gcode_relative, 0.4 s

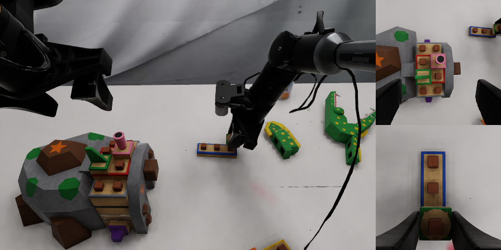R 430 -99 53, 5 35 -94, 99 -12 1, 31. L 283 140 281, 42 -15 -90, -7 -99 14, 75. Camera 27 -15 471, 73 4 -68, 0 -100 -5

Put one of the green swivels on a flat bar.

T1 G91 G1 X-0.3 Y-0.3 Z-0.7 A0.0 B0.0 C0.0 S19.6
